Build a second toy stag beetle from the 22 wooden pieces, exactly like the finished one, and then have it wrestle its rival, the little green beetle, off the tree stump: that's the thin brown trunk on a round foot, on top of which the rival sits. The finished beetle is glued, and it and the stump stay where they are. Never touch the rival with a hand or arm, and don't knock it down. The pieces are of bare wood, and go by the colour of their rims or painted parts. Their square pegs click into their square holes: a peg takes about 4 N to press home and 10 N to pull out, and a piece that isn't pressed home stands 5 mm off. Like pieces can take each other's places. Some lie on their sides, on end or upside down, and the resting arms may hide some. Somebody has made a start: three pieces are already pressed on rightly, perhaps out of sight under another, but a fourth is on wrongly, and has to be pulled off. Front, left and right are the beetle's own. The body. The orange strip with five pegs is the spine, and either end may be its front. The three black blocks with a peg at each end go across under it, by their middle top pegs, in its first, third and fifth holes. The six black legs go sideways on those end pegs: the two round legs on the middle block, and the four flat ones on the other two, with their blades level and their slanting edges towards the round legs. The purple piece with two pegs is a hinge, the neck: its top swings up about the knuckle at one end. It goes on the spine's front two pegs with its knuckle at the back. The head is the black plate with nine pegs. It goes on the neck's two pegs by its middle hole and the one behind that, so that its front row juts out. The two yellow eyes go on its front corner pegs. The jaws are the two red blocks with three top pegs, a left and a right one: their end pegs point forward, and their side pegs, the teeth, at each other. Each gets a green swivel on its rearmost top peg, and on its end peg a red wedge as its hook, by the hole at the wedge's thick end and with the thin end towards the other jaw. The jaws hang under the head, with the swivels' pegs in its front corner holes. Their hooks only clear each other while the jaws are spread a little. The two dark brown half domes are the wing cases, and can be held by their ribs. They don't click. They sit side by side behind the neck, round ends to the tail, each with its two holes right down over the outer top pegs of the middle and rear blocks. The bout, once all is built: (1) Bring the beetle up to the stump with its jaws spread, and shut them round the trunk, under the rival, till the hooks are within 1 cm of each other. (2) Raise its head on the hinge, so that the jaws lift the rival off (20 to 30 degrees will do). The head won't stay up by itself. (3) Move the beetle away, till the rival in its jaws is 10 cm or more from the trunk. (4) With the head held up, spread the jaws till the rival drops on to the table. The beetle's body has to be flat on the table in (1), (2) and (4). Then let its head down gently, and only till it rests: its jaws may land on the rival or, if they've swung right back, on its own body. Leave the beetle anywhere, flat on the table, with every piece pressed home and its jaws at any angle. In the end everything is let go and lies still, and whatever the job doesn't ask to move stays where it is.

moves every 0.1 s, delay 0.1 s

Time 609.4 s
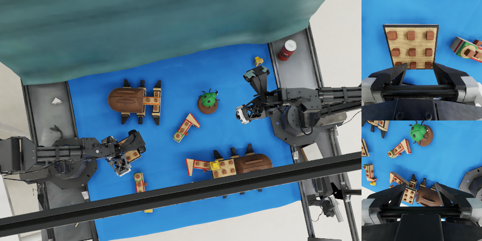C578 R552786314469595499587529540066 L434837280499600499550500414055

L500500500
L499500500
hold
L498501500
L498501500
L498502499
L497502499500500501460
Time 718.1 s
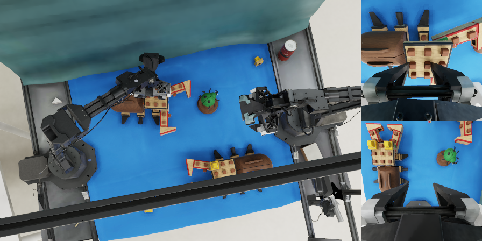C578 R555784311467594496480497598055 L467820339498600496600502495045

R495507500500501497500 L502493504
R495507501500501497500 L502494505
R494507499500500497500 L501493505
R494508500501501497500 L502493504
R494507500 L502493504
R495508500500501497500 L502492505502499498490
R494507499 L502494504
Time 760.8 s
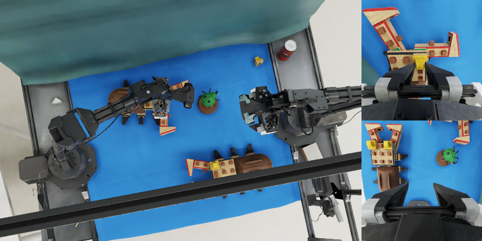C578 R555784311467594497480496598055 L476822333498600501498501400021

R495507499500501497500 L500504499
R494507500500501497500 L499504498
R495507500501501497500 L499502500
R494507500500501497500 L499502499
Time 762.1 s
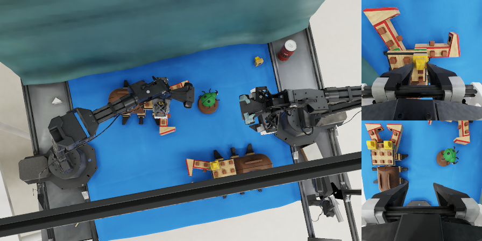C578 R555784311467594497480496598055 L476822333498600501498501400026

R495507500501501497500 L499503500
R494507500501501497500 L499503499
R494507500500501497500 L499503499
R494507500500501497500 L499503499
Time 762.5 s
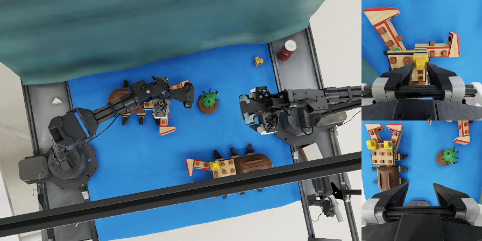C578 R555784311467594497480496598055 L476822333498600501498501400026

R495507500500501497500 L498503499
R494507500 L499502499
R495508500500501497500 L499503499
R494507500500501497500 L499502499
R495508500500501496500 L499503499
R494507500 L498503499
R495508500500501497500 L498503500
R494507500501501497500 L499503499
R494508500501501497500 L499503499
R494507500 L499503499
R494507499500501497500 L499502500
R495507499500500497500 L499503499
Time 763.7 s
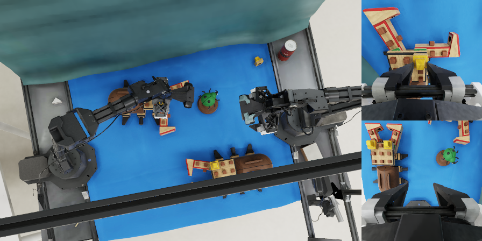C578 R555784311467594497480496598055 L476822333498600501498501400026

R494507500 L499503499
R488513513504501495500 L499491499
R483519525507500493500 L499480500
R478527542510501490500 L498466498501500500500
R477531552511500489500 L497454498
R482536561511500487500 L486446492504500494500
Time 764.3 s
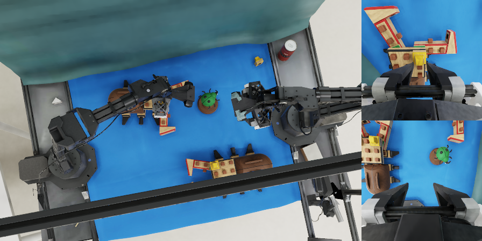C578 R551789320473596504478489597055 L476817332496600500498500400026

R487539566511499485500 L475441486507500491500
R496543569509499483500 L461445479508500490500
R502544569508498483500 L453450474508500490500
R511546568505498482500 L449458473508500489500
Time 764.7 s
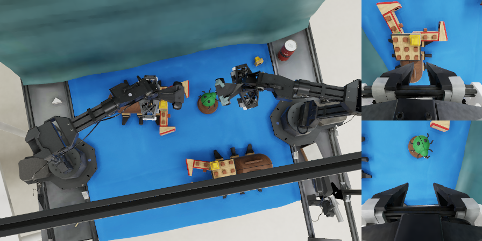C578 R548799342487598517473480594055 L467799327505600506498506400026

R518547566503497482500 L447466472509500490500
R526548563501497481500 L450476474508500491500
R532547560499497482500 L454484476507500492500
R537547554496496482500 L460492480506500493500
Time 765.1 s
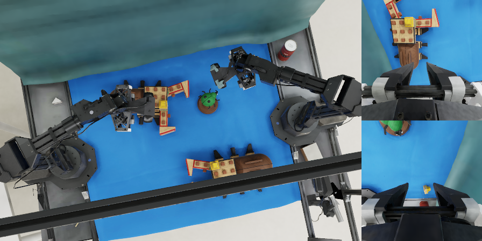C578 R554812365504597522464481591055 L450787317518597515499516401026

R541546549495496483500 L465498483505500494500
R541544540494497485500 L472502488504500495500
R540541533493496487500 L477503491503499496500
R534540523493497490500 L486505496
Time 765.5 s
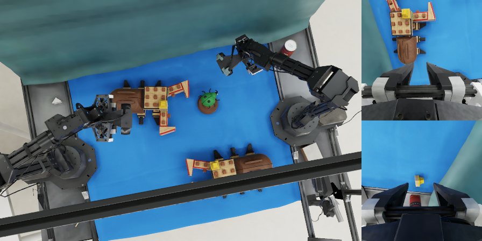C578 R567825382520596519457491590055 L439784310526594521500522402026

R530538516494498492500 L493506500
R520536509496499495500 L498505502
R514534504497499496500 L499505502
R508525500498499497500 L499505503
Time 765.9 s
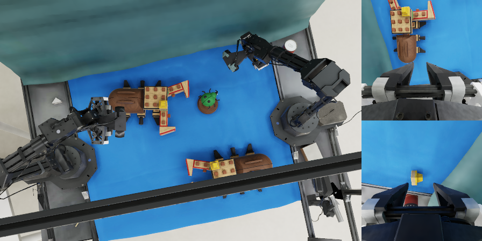C578 R575835388525595516454497589055 L437784309528593523500523403026

R507517498497499497500 L499504503
R506512498497501498500 L499505502
R505510497497501497500 L499505502
R505510497497500497500 L499504502
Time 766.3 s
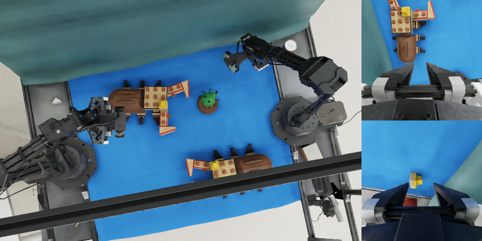C578 R576837389525595516454497589055 L437784309528593523500523403026

R504509497498500498500 L499505502
R504509497498500498500 L500504502
R503509497498500498500 L500504502
R505508497498501497500 L499505503
R504508497498500497500 L499504502
R504508497498500498500 L499505503
R504509497498501498500 L499505502
R504509497497501498500 L499504502
R504509496497500498500 L500504502
R504508497498501498500 L500504502
R504508497498501498500 L499505503
R504508497498500497500 L499505502
R504508497498500497500 L499505503
R504508497498500498500 L500504503
R504508498498501498500 L499504503
R503508497498501498500 L499505502
R503508497498501498500 L500504502
R504509497498500498500 L499504503
R503508497498500498500 L500504502
R503508497498501498500 L500504503
R505506495497501498500 L499504502
R507505493496502499500 L500503502
R507505493496502499500 L499505502
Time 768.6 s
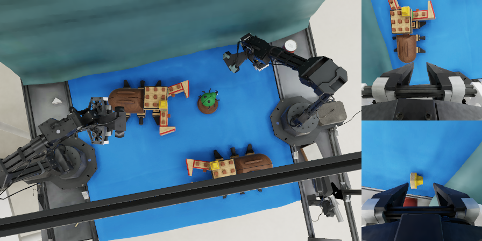C578 R576838388526595515454498589055 L436785309528593523500523403026

R509505493496503499500 L500504503
R510506493495503499500 L499505503
R509507494496502499500 L500504502
R508508496497501498500 L500504502
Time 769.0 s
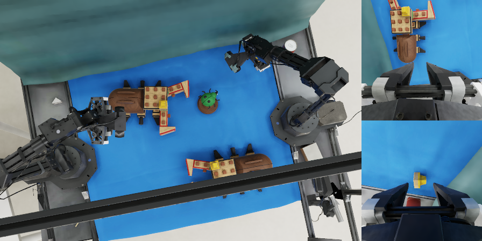C578 R577838387525596512456500590055 L436785309528593523500523403026

R506511497498500498500 L499504502
R506514499498500498500 L499505503
R506515499498500497500 L499504502
R507517498497500497500 L500504502
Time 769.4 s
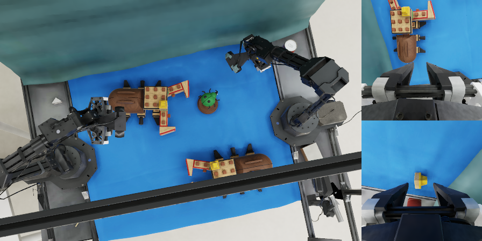C578 R578839387525596512456500590055 L436784309528593523500523403026

R508517498497501497500 L499505502
R507516498497501498500 L499504502
R507516497497501498500 L499503503
R507516498498501497500 L500504502
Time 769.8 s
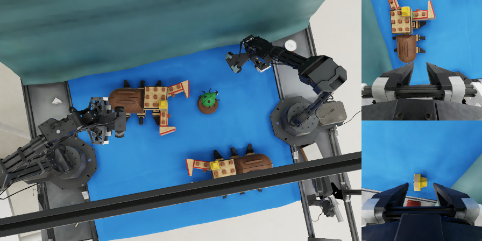C578 R579841387525596512456501590055 L436784309528593523500523403026

R506515497498501497500 L499504503
R507516497498501498500 L500504502
R507516497498501498500 L500504502
R507516497497501498500 L500504502
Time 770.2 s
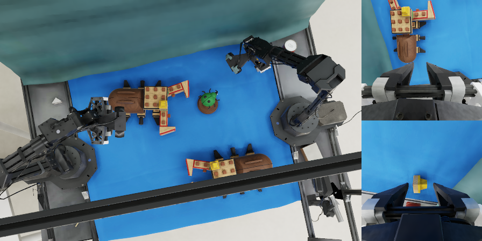C578 R579844388525596512455500589055 L436784309528593523500523403026

R507516497497501497500 L499504503
R507517497497501497500 L500504502
R507515496498501497500 L499505502
R506513497498501498500 L500504502
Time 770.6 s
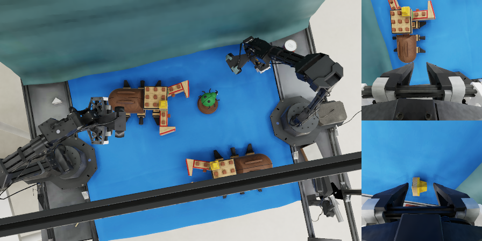C578 R579846388525596512455501589055 L436784309528593523500523403026

R507513496497501498500 L500504502
R506513496497501498500 L499505502
R507511496497501497500 L500504502
R506510495497501497500 L500504502
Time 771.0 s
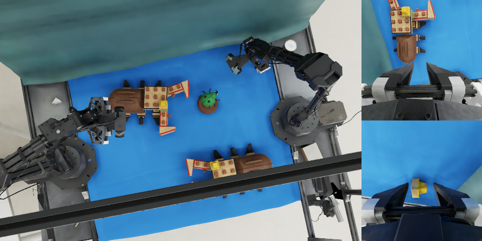C578 R580847388525596512455500590055 L436784309528593523500523403026

R507509495497501497500 L499504502
R505509495498501498500 L499505502
R506509496498501498500 L499504502
R505509496498501498500 L499505502
R505508496497501497500 L500504503
R506509495497501497500 L499505502
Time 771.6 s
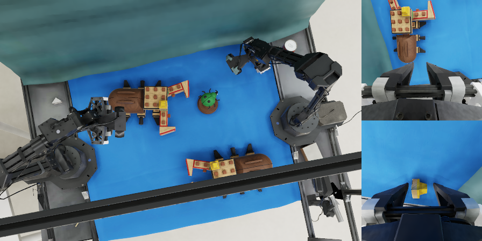C578 R580847388525596512455500589055 L436784309528593523500523403026

R506509495497501498500 L500504502
R505509496498501498500 L500504502
R504508496498501498500 L500504502
R505508496498501498500 L500504502
R506508496498501498500 L500504502
R505508496498501498500 L500505502
R505508496497501497500 L499505502
R505508495497501497500 L499504502
R504508497 L499505502
R504508497 L500504503
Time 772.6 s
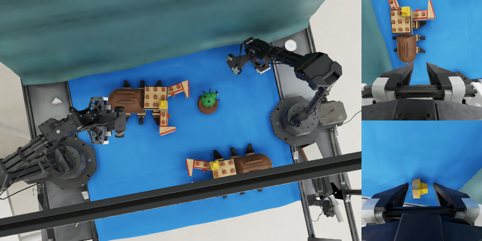C578 R580847388525596512456501590055 L436784309528593523500523403026

R504508497 L499504502
R505508496498501498500 L499505502
R504508497 L500504502
R503506498 L499505502
R504506497 L499504502
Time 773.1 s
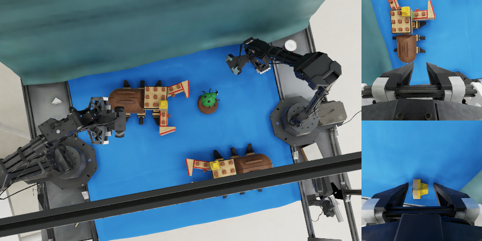C578 R580848388526596511456501590055 L436784309528593523500523403026

R504505497 L500504502
R503506497498500499460 L500504503
R504507496498501498460 L499504502
R504505497498501498460 L500504502
R504506496498501498469 L500504502
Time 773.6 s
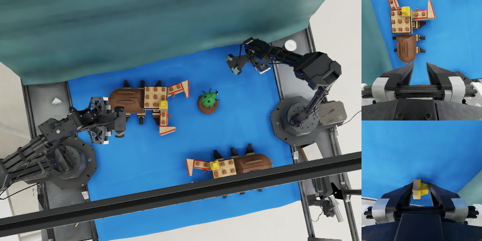C578 R580848388526596511456501590031 L436784309528593523500523403026

R503505498499501499469 L500504502
R504505498499500499469 L500504503
R504506497 L499505502
R504506496 L499504502
R503505497 L500504502
R503505497 L500504502
R504506497 L500505502
R504506497 L499504502
R504506497 L500504502
R503506497 L500504503
R504505496 L499505502
R504505497 L499504502
R503505497 L500504502
R503505498 L499504503
R504506497 L499504502
R503505497 L500505502
R504506496 L500504502
R503505496 L499505502
R504505497 L499505502
R504506497 L500504502
R504505497 L499505502
R504506497 L500504502
R503506497 L500504502
R504506498 L499505503
R504506497 L500504503
R503506497 L499504502
R504506497 L500504503
R504496497 L500504502
R502485498 L499504502
R499473495499498499490 L500504502
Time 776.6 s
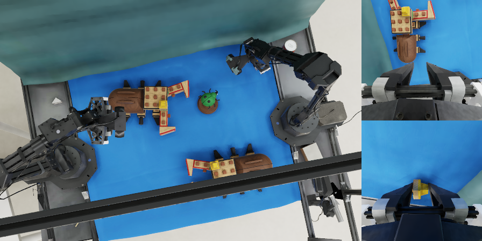C578 R581847387526596511456502590031 L436785309528593523500523403026

R494465492500495499490 L500504502
R482470475501484500490 L499505503
R473479458501473500490 L500504503
R474492445500467499490 L500505502
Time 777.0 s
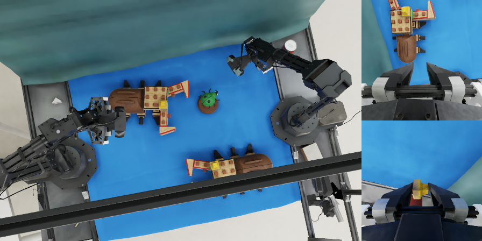C578 R578836382525596514447501585031 L436785309528593523500523403026

R481499443499467498490 L500504503
R489511459500475498490 L499504503
R494523471500483498490 L499505503
R499528486500491498490 L499504503
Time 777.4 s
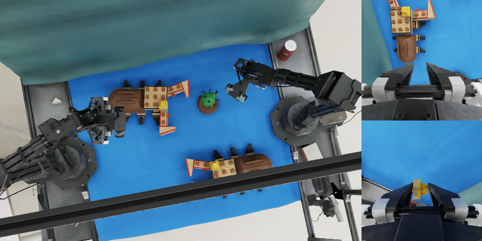C578 R570836366519596523420501561031 L436785309528593523500523403026

R501530493499496498490 L500504503
R503522497 L500504502
R504514497 L500504502
R505509497499500497490 L499504502
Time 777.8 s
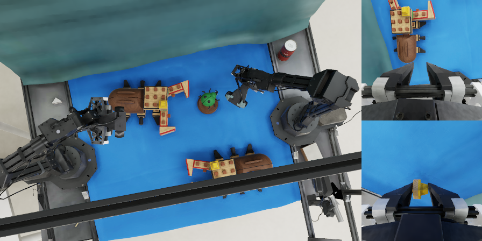C578 R569842364516596525417500556031 L436785309528593523500523403026

R505507497 L499505502
R504507497 L499504503
R504506497 L500504502
R505507496499500497490 L499505502
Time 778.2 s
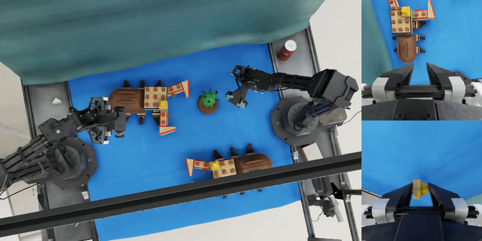C578 R570843364517595525417500556031 L436785309528593523500523403026

R504507497499500497490 L499504502
R503506496 L499504503
R504506496498500498490 L500504502
R503506497 L499505503
R503506498 L499505502
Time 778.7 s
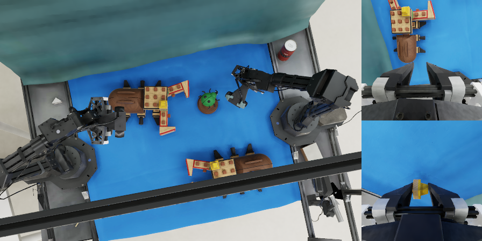C578 R569843364517595525417500556031 L436785309528593523500523403026

R503505498 L499504503
R504506497499500497490 L500504503
R504506497 L500504503
R504506498 L499504502
R504506498 L500504502
R504506497 L500505502
R504506497 L499505502
R504506498 L499504501
R504506498 L500503502
R504506498 L499504502
R504506497 L500503502
R504506497 L500504502
R504506498 L499504502
R503507498497501497490 L500503502
R503509499495502497490 L500504502
R502510499495502497490 L500504503
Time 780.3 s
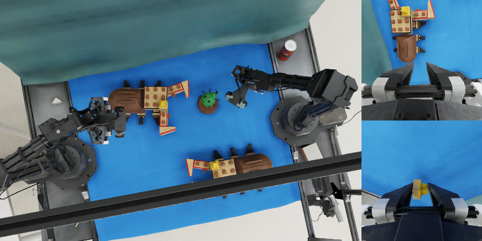C578 R570843364518596524418501557031 L436785309528593523500523403026

R503510500495503497490 L499505502
R502510500497502497490 L499504502
R504510500498501497490 L500503502
R503509500 L500504503
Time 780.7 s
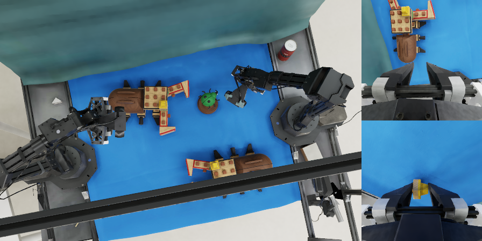C578 R571846363520596519419505558031 L436785309528593523500523403026

R503509501 L500503502
R503509500 L499504503
R503510500 L500503502
R503511499 L499504502
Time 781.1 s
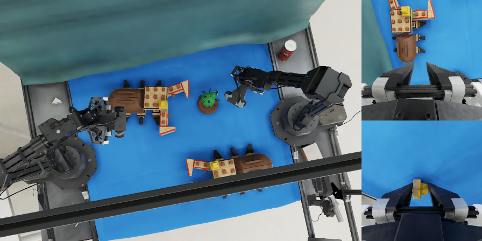C578 R570847363520596519419506558031 L436785309528593523501523403026

R504511499 L500504502
R505511498 L500503502
R500500500500500500490 L500503502
L500504502
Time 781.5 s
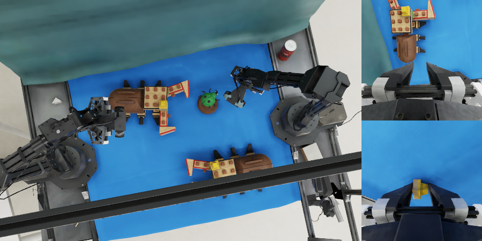C578 R570848364520596519419505558031 L436785309528593523501523403026

L500503502
R501502499 L500504502
R501502499 L500503502
R501502499 L500503502
R501502500500500499525 L500503502
R501502499500500499525 L499504502
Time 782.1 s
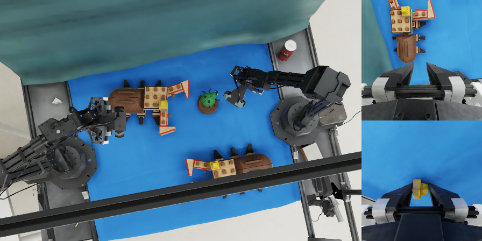C578 R570848364519596519419504558032 L436785309528593523501523403026

R501502499499500500521 L500503502
R501502500 L499504503
R501503499 L500503502
R501502500 L500504502
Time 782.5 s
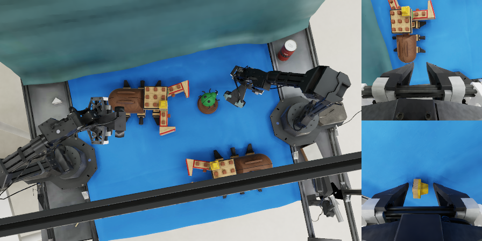C578 R570848364519596519419504558054 L436785309528593523501523403026

L500504502
R501502499 L500504502
R502502500 L500503501
R502502500 L499504502
R503502500 L500503502
R502502499 L500504502
R502502499 L500503502
R502502499 L499503503
R502502499 L500503502
R501492497 L500504502
R497482496 L500504502
R496468496 L499504502
R493459496 L500503502
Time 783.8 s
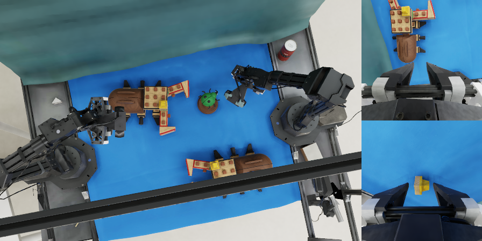C578 R570844363519596519419505559054 L436785309528593523501523403026

R495463496501512503500 L500504502
R499471498501524506500 L500503502
R501483499500535509500 L500504502
R503491501500541510500 L500503502
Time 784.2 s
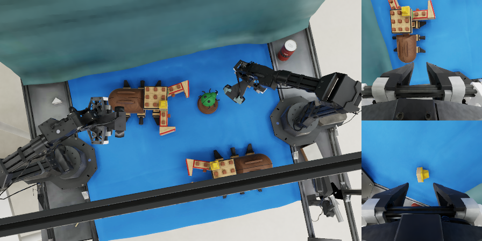C578 R570832361518597516431501572054 L436785309528593523501523403026

R502496503500543510500 L500503502
R502499502499542509500 L500503502
R501500502499543509500 L500503502
R502501502499543508500 L500504502
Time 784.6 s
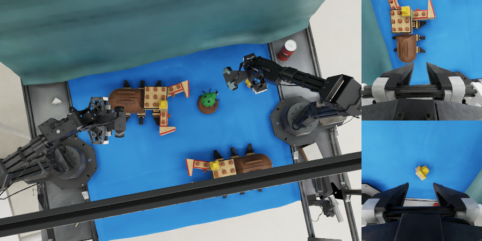C578 R571830361513599508477495597054 L436785309528593523501523403026

R502502501498542508500 L500504502
R503503501498540507500 L500503502
R504504500497537506500 L499503503
R502505500497534505500 L500503502
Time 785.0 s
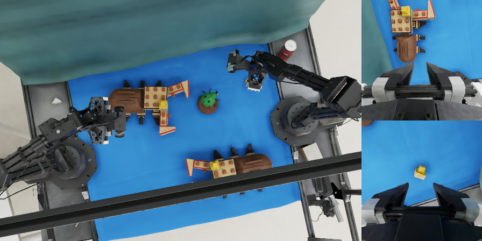C578 R571830362505600503528496596054 L436785309528593523501523403026

R501511500497526504500 L500504502
R501517499497519503500 L500504503
R501523500498511501500 L500503502
R502527499498505499500 L499503503
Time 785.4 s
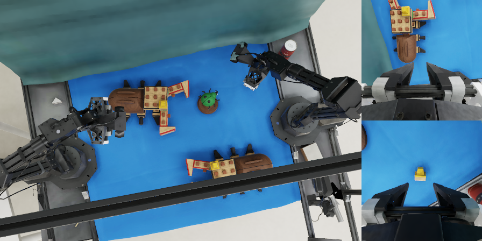C578 R571833362499600500554500584054 L436785309528593523501523403026

R502521498498503499500 L500504502
R502512498 L500503502
R502507499 L500504501
R502506499 L500502502
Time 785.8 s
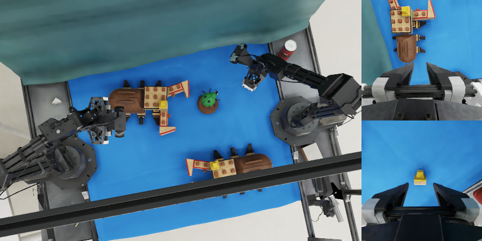C578 R570837362499600500556501583054 L436785309528593523501523403026

R502506499 L500503502
R502506498 L500504502
R502505499 L500503502
R503506498 L499503502
R502505499 L500504502
R503506499 L500503502
R502505498 L500503503
R502505498 L500504502
R503506498 L500502502
R503506498 L500503502
R502506498 L500503502
R502505499 L500503502
R502505498 L500504501
R502505498 L499504502
R502506498 L500504502
R502506498 L500504502
R502505498 L500503502
R502505498 L500503502
R502505498 L501503502
R502506498 L500503502
R502505499 L499502501
R502505498 L500502501
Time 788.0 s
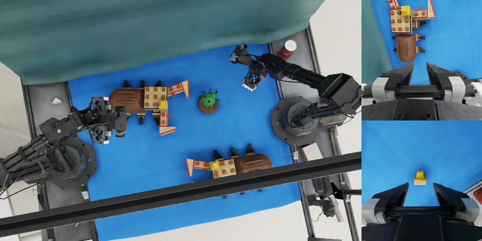C578 R570837362499600500556501583054 L436785309527594522500523403026

R502505498 L499501501
R501508497498501498500 L499502501
R501511496498500497500 L500501502
R501509497498500497500 L499502502
R501511495498500497500 L499501502
R502512495498500497500 L500502502
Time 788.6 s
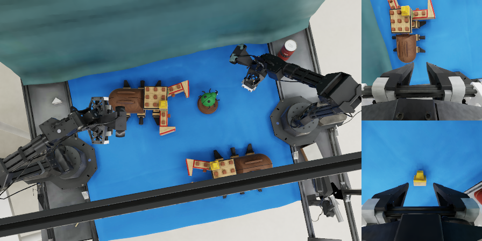C578 R571839362500600499557501582054 L436785309527594522500523403026

R501514495498500497500 L499502501
R502514496 L499502502
R502512496 L499501502
R502512497
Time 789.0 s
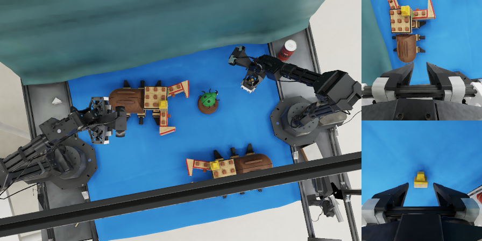C578 R570841362501600499556500583054 L436785309527594522500523403026

R502513497 L499501502
R502511497 L499502501
R502512497 L499503501
R502512497 L499501501
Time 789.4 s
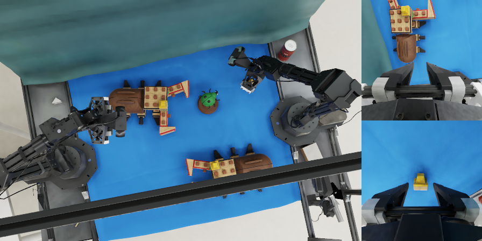C578 R570843362501600499557500582054 L436785309527594522501523403026

R502512496 L500502501
R502512495 L499502501
R502513496499500499500 L500502501
R502512497 L499502501
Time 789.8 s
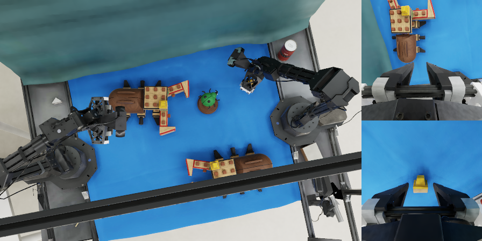C578 R570846362501600499556500583054 L436785309527594522500523403026

R501510496 L500502501
R501509497 L499501502
R501508496 L499501501
R501507496
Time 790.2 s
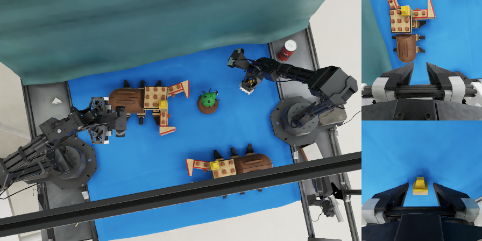C578 R570847362501600499557500582054 L436785309527594522501523403026

R502506496 L499502501
R502506495 L500502501
R501505496 L499501501
R502505495
R502505496 L499501501
R503505495
R502505496
R501505497
R501505496
R501505496
R502505497
R502505497
R502505496
R502505496
R502505496
R502505496
R502505497
R502506496
R502505497
R502505496
R501505497
R502505496
R502505496
R501505497498500499460
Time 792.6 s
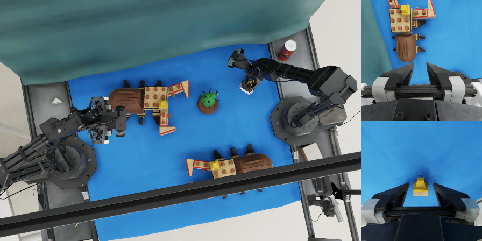C578 R570848362501600499556500583054 L436785309527594522501523403026

R502505496498500499460
R502504497498501499460
R502505497499500499469
R502504497499500499469
